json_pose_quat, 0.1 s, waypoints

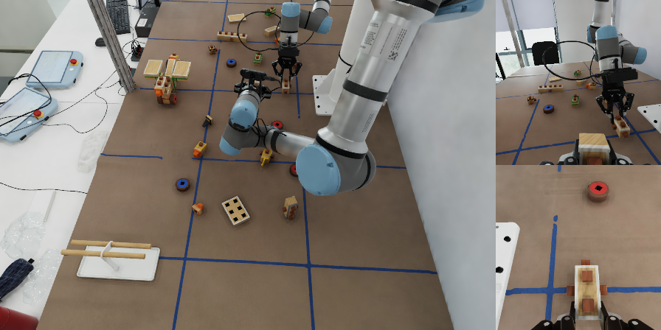R 259 -30 44, -1 40 -92, 100 -2 -1, 32. L 394 184 206, -12 -92 -38, -98 16 -7, 32. Camera 385 1124 1007, 2 -57 -82, -100 -4 0
{"right": {"position": [0.259, -0.030, 0.044], "rotation": [0.146, -0.700, -0.685, -0.139], "gripper": 0.032}, "left": {"position": [0.394, 0.184, 0.206], "rotation": [0.403, 0.523, -0.646, 0.383], "gripper": 0.032}}

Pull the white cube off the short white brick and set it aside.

{"right": {"position": [0.257, -0.030, 0.042], "rotation": [0.148, -0.701, -0.683, -0.139], "gripper": 0.000}, "left": {"rotation": [0.400, 0.526, -0.646, 0.382], "gripper": 0.000}}
